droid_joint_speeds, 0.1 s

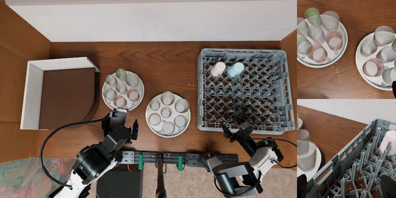R joints -64 82 47 -79 -73 -114, 215 -334 207, 83 50 -25, 52 -85 0, 72. L joints -42 61 91 -84 -18 -26, 194 150 365, 64 -13 -76, -18 -98 1, 94. Camera 146 7 1042, 20 7 -98, 3 -100 -6

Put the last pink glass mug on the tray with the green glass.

[0.00, 0.00, 0.00, 0.00, 0.00, 0.00, 0.25, -0.02, 0.01, 0.01, -0.01, -0.04, -0.01, 0.02]
